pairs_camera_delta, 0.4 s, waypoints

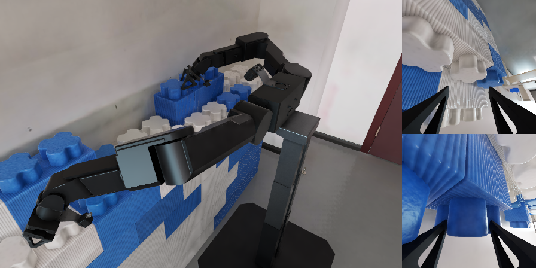R -92 -249 1329, -69 66 31, 16 55 -82, 70. L -426 261 691, -52 76 39, 16 54 -83, 66. Camera 1640, 0 -83 -56

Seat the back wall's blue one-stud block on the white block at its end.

R: position x=+0 y=+1 z=+1 rotation rx=+0.3 ry=+0.2 rz=+0.1 grip=-31 | L: position x=-1 y=-2 z=+1 rotation rx=+1.0 ry=-0.6 rz=+0.5 grip=+1
